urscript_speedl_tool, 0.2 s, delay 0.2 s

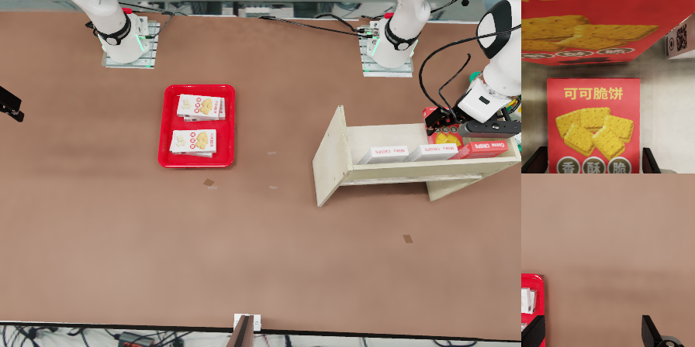R -559 607 329, 0 100 -3, -100 0 -2, 89. L 504 768 376, -1 100 -8, -100 -1 1, 89. Camera 1045, 0 95 32, 100 -1 0

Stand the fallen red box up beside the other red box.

speedl(in_tool([0.000, 0.000, 0.000, 0.00, 0.00, 0.00]), a=5) # right
rq_move(0) # right
speedl(in_tool([-0.002, 0.000, 0.001, 0.00, 0.00, 0.00]), a=5) # left
rq_move(0) # left
